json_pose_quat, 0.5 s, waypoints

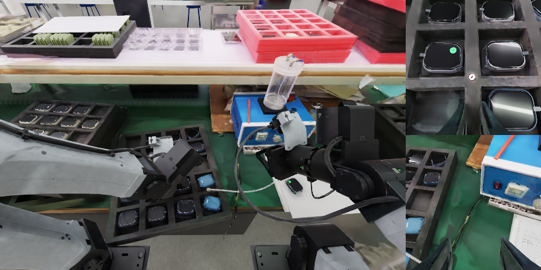R 213 -171 162, 69 30 -65, 38 -92 -2, 47. L 248 107 40, 69 15 -71, 20 -98 -2, 15. Camera -62 2 516, 69 -2 -72, -1 -100 1
{"right": {"position": [0.213, -0.171, 0.162], "rotation": [0.091, -0.892, -0.173, -0.406], "gripper": 0.047}, "left": {"position": [0.248, 0.107, 0.040], "rotation": [0.046, -0.920, -0.090, -0.380], "gripper": 0.015}}

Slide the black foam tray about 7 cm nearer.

{"right": {"position": [0.236, -0.155, 0.171], "rotation": [0.071, -0.890, -0.143, -0.427]}, "left": {"position": [0.251, 0.106, 0.043], "rotation": [0.043, -0.917, -0.090, -0.387], "gripper": 0.008}}
